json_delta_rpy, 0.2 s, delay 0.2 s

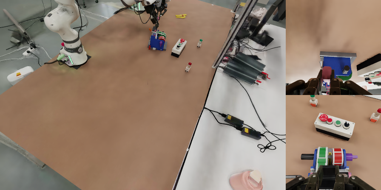R 430 -23 196, 52 10 -85, 31 -95 9, 28. L 354 181 144, 25 -71 -66, 94 35 -2, 17. Camera 859 -1163 863, -24 55 -80, 88 47 6

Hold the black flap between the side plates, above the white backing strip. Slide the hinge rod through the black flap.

{"right": {"position": {"x": -0.1, "y": -0.1, "z": -3.1}, "grip": 0.00}, "left": {"grip": 0.00}}
